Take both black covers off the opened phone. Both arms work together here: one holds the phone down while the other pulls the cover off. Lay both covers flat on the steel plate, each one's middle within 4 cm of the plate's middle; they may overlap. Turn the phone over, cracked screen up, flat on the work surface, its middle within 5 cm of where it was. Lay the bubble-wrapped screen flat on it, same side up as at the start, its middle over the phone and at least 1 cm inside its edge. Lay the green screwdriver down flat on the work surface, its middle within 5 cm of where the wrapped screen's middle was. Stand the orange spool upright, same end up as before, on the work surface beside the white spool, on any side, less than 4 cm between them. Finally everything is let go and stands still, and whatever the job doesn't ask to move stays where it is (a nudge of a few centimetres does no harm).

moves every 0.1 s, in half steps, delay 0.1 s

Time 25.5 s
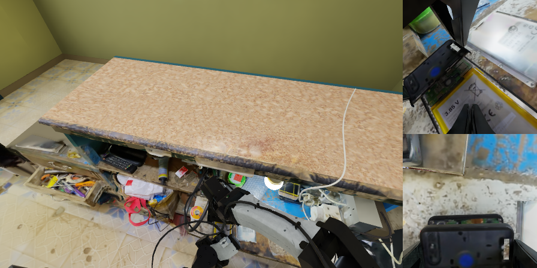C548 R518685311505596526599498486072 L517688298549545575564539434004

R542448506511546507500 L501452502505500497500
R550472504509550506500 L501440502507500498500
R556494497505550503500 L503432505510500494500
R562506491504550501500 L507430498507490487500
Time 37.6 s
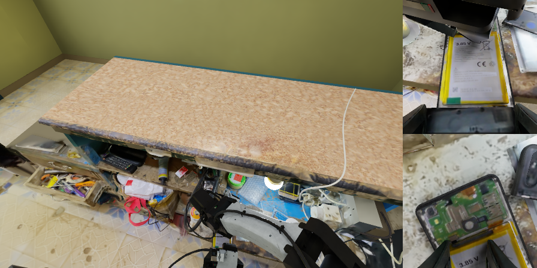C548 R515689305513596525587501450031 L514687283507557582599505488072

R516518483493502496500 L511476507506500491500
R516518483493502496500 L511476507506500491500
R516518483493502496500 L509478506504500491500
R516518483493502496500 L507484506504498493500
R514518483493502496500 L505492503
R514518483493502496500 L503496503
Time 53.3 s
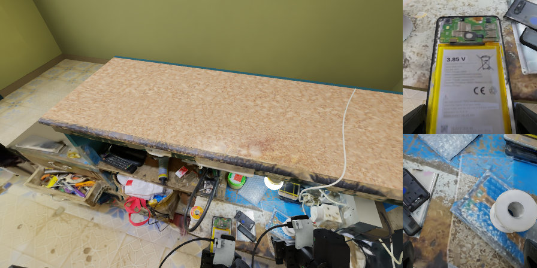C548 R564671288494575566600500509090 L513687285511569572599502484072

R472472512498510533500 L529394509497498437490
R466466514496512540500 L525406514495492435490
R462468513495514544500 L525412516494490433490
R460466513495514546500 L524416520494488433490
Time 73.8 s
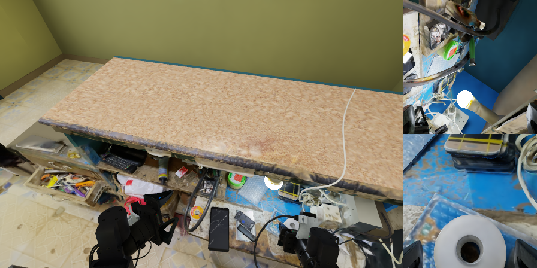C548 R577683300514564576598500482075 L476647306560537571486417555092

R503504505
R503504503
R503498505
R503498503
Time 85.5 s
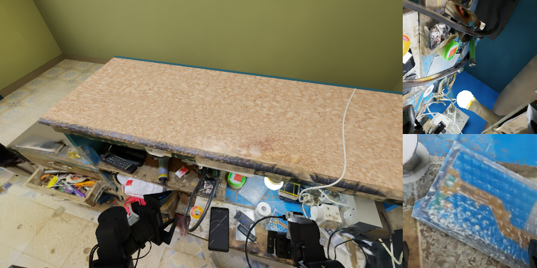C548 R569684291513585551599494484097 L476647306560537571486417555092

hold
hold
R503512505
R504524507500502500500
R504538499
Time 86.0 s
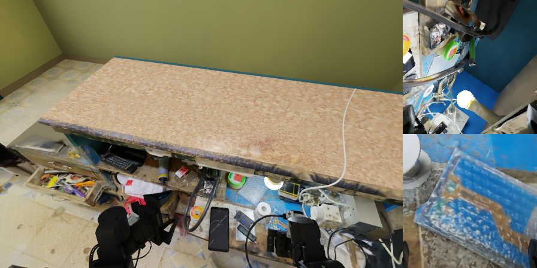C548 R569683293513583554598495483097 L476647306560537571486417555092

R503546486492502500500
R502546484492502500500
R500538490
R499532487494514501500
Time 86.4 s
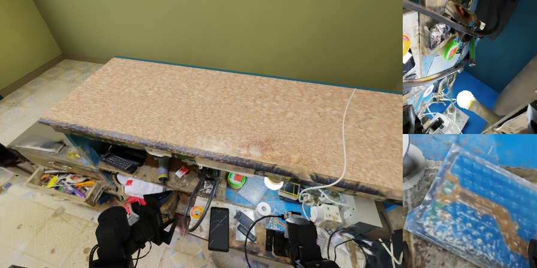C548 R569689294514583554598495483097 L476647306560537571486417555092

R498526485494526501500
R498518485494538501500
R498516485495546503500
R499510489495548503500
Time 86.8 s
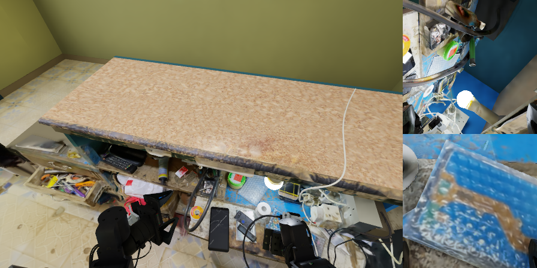C548 R569690294520583553596493474097 L476647306560537571486417555092

R499510487497548505500
R497510489499546506500
R498512485497544505500
R497512487497542503500
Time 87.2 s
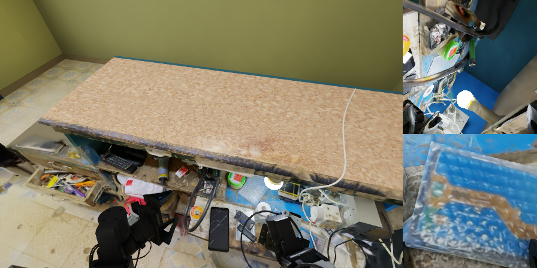C548 R568690294530583547589493456098 L476647306560537571486417555092

R497514487499540504500
R499512487499538504500
R499512487497538503500
R499512489498538501500
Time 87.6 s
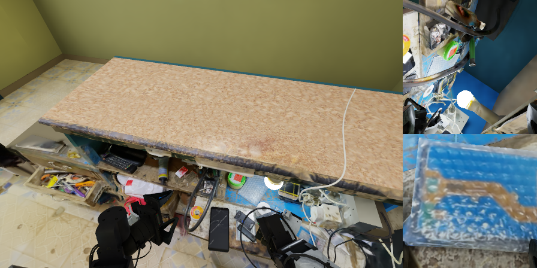C548 R567690294536584541580495441098 L476647306560537571486417555092

R500510492498536500500
R500510490499534498500
R500510490497534497500
R500510490497534497500
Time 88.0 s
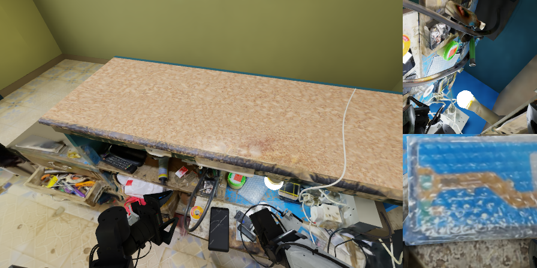C548 R565691294541584535569496428098 L476647306560537571486417555092

R502510492499534498500
R500510490499534498500
R500510492497534497500
R502510492497526497500
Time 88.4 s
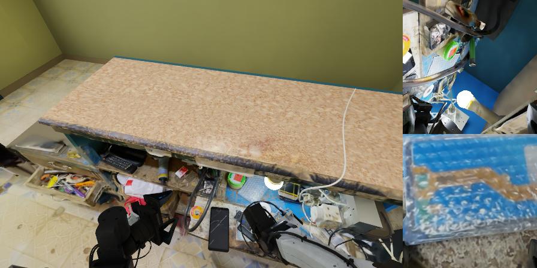C548 R565691294546584527557495418098 L476647306560537571486417555092

R502510490499516498500
R503510488497508497500
R503510488495504495500
R503510488495502495500
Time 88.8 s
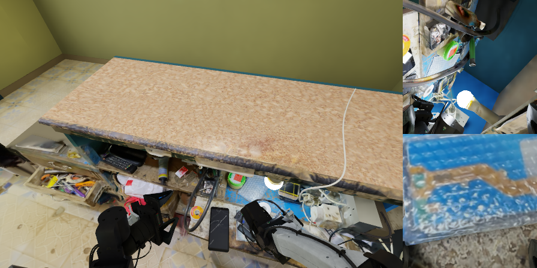C548 R565691294548584524550497413098 L476647306560537571486417555092

R503508488495502495500
R505508489493500496500
R504508491492500498500
R504508491494500499500
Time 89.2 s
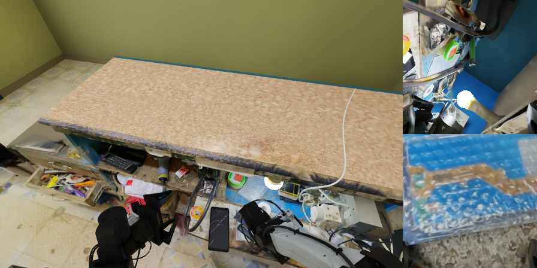C548 R564691294549584524549497413098 L476647306560537571486417555092

R502508490494498499500
R502508490494498499500
R502508490494498499500
R502508490494498499500
R500488492500498500500
R498468493503500503500
R498456493
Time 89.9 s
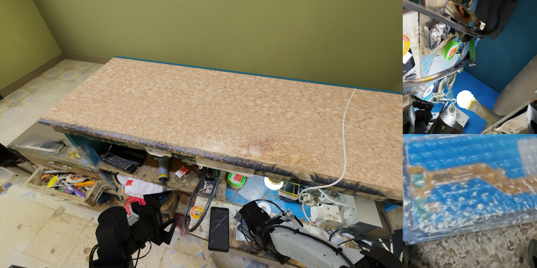C548 R565690293550584522549494413098 L476647306560537571486417555092

R490450506511500505500
R491456520515488506500
R495464528517478506500
R502474525512466503500
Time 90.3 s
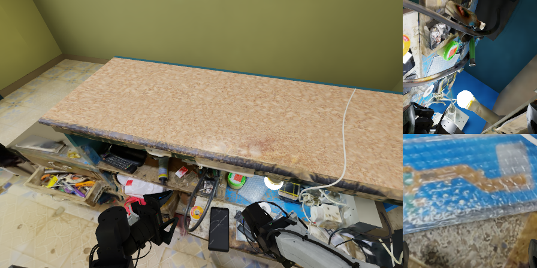C548 R565686291549585522550494414098 L476647306560537571486417555092

R513486514505460497500
R519492507499456494500
R519492505498454493500
R517492506498452493500
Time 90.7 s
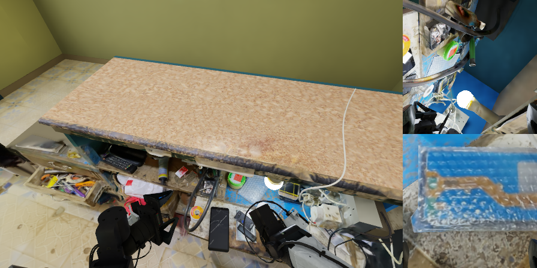C548 R566685293542584534565498424098 L476647306560537571486417555092

R515494508498450493500
R513498505497448495500
R514500503495448495500
R510502502495456495500
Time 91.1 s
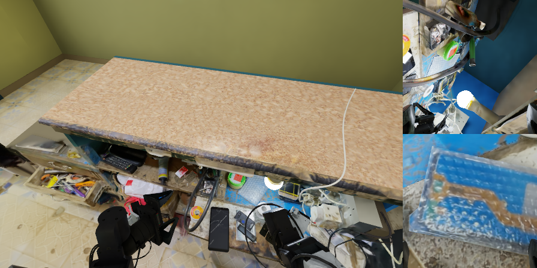C548 R569685294535584541579497439098 L476647306560537571486417555092

R501498504497468495500
R497496505500480498500
R499492506504488499500
R501492506506494499500
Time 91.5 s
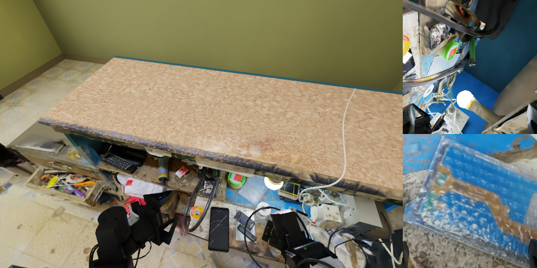C548 R570686293530586542587493452098 L476647306560537571486417555092

R502490507506496499500
R503492505
R501496502
hold
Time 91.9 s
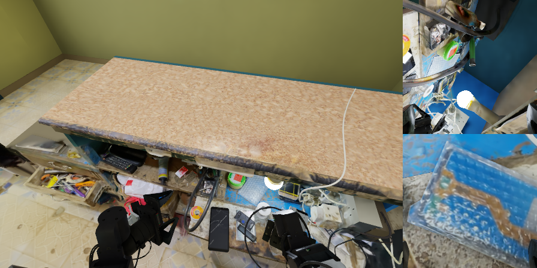C548 R570685294529585544588494454098 L476647306560537571486417555092

hold
hold
R502512500
R506526501
R505536497
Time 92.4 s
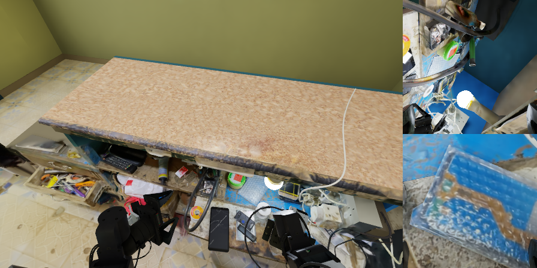C548 R570685295528584547588496454098 L476647306560537571486417555092

R504540491494500499500
R502536492494498499500
R502532492494500499500
R495524488494506499500
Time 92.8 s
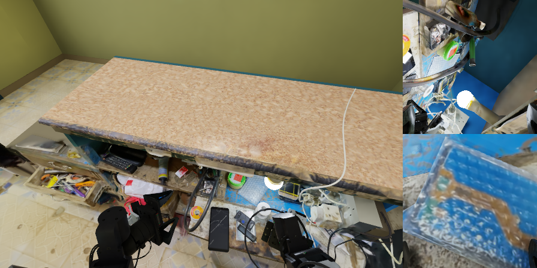C548 R571690295529583548588496454098 L476647306560537571486417555092

R487524476491514502500
R482522471491522504500
R478520472492526506500
R475518475494530507500
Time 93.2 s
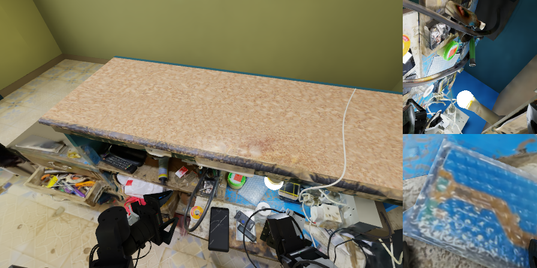C548 R570690295534581547586493449098 L476647306560537571486417555092

R473516477496530509500
R470516478495530511500
R468516480495528511500
R473516485496520509500
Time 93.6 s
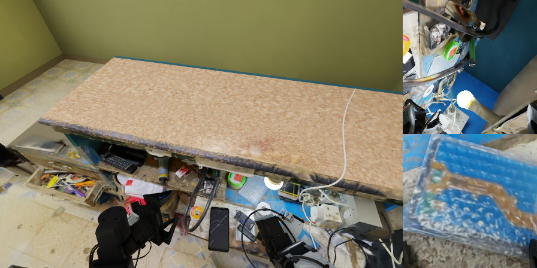C548 R568690293540581542578493438098 L476647306560537571486417555092

R475514486494516509500
R473514485492516506500
R472514487492514506500
R472514489494514507500
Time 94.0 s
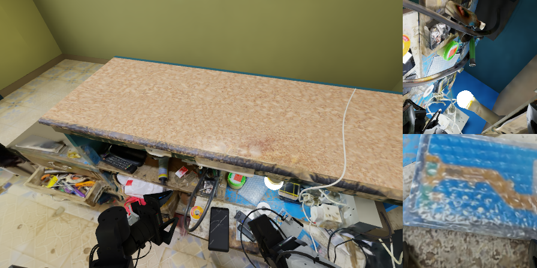C548 R566690291544581538571495430098 L476647306560537571486417555092

R470514487494514507500
R470514488492512506500
R474514489492508506500
R479514493492504508500
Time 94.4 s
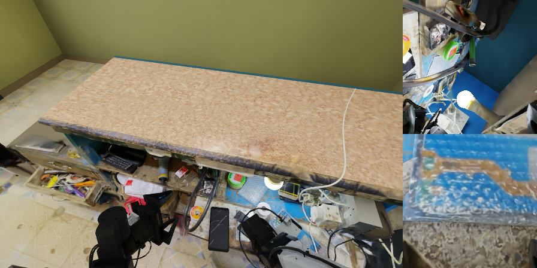C548 R564691291547581535565495424098 L476647306560537571486417555092

R481514493492500508500
R481512493490498506500
R481512493490498506500
R483512494492496506500
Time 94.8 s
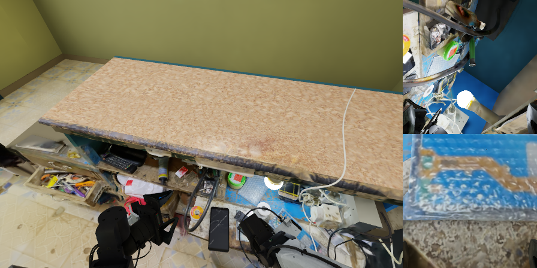C548 R563691291547581535563496423098 L476647306560537571486417555092

R485512492492496506500
R488512491491496504500
R488512491491496504500
R487512493491496504500
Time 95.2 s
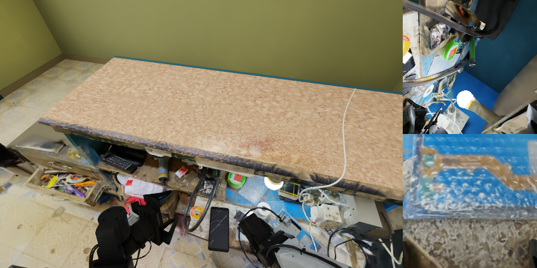C548 R563691291547581534563496422098 L476647306560537571486417555092

R487512493491496504500
R488512491491496504500
R490512491493496504500
R490512491493494504500
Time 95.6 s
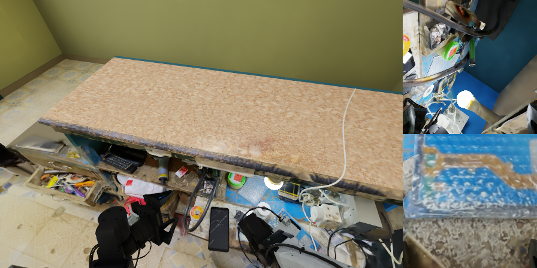C548 R563691291547582534563496422098 L476647306560537571486417555092

R490512489491494504500
R493512488491494504500
R490512489491494504500
R484478508500494508500
R474446529509494515500
R478434530513496514500
R491426535519500507500
R520450517514494495500
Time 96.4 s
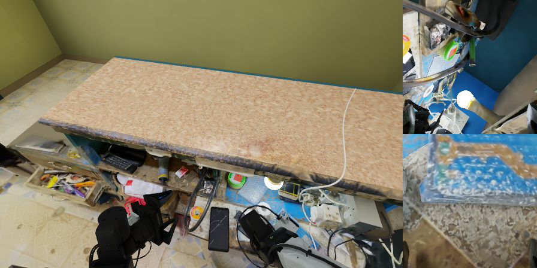C548 R559687291539586532566499425098 L476647306560537571486417555092

R540474504511488490500
R552484498507482487500
R556488497506480485500
R552484507508476485500
